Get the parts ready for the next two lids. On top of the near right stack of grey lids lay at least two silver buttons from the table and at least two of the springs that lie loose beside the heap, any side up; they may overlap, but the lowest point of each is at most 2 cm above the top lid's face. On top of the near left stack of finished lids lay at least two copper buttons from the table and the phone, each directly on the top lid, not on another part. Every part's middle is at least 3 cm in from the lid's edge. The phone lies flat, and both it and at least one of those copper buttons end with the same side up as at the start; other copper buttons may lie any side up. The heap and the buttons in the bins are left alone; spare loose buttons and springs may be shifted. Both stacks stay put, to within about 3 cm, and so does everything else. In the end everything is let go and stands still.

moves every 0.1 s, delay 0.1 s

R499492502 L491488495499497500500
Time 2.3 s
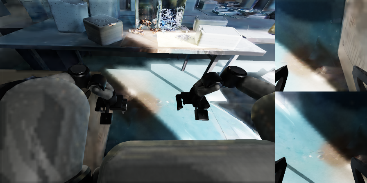C547 R564615321501600501400501504089e622557259 L471614317498600501400498500089e411538260

R499484505 L483477489497495500500
R500473508e502470510 L473464487497492500500
R500469509e502464511 L469460485497490500500
R502464512 L467458483496489501500
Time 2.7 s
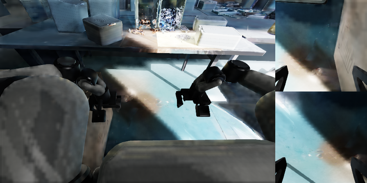C547 R563607322500600500400500503089e622551262 L463602313500600496400499490089e412523254

R501464513501500499500 L467458483496490501500
R501467510 L468459483496489500500
R500467511e496470509 L466459483495488500500
R497466510e495467508 L467459483495487499500e515472469
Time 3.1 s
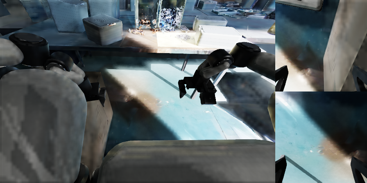C547 R563594326502600499400502504089e621541265 L451585307501600491403499477089e417505243

R498462512 L467460483495487499500e514478470
R500461513502499500500 L468458485496487499500
R498466510 L469456485497487499500
R497467510e490468507 L467459483496487499500
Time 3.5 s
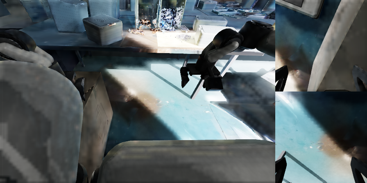C547 R562579329500600500400500504089e619530268 L440569300507599485408500461089e423495233

R498463512501498500500 L467459483495487499500
R497460513502498500500 L467460483495487499500
R496461512 L467462481495487498500
R497463510 L467462481495486498500e535467512
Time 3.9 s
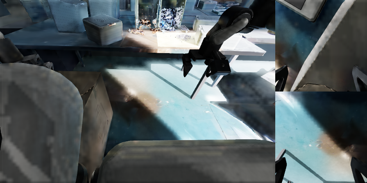C547 R561566333500600499400500503089e614518269 L428552294513597481416501446089e431486231

R497461512502498500500 L467461482495486498500e546462531
R496461511502498499500 L467464481496485501500
R497475508502498499500 L477481486495491501500
R497475506 L482477487497491501500
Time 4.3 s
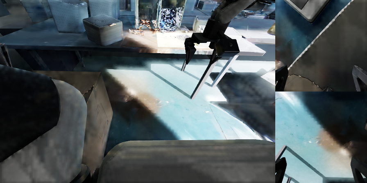C547 R561555336500600500400500503089e609507270 L417540289517597481425500434089e441477236

R499484504e494465503 L488479493497496497500
R498477506e490460504 L482472490499492500500
R499481504 L488479492498495498500
R497482504 L492486494497499496500
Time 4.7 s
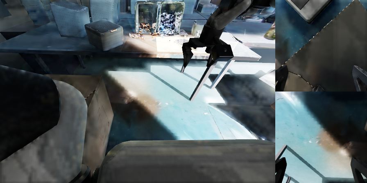C547 R558556339500600499400500502089e604503273 L409539287520596481431500428089e437475238

R497480504 L488480492498496498500
R498485503e494467504 L487481491496497497500
R499477506e491462505 L481471489499492502500
R499481504 L488478492498496499500
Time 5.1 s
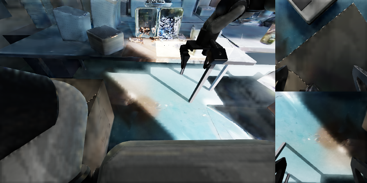C547 R557561343500600499400500502089e604503277 L405543287523595481436500423089e435477240

R499484504 L491486494497499496500
R498480504 L489480492499496498500
R497485502 L489483490498496498500
R498490503e498473505 L491484494497499497500
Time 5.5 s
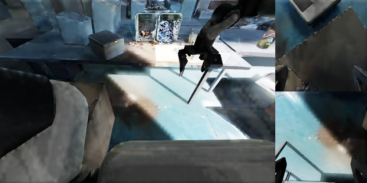C547 R558568344500600500400500501089e605507278 L403551285526595481440501420089e433484241

R499488503e497472506 L491483494498498498500
R498490501 L491486493497499497500
R499481506 L486479490498496500500
R499488503 L491483494498499497500
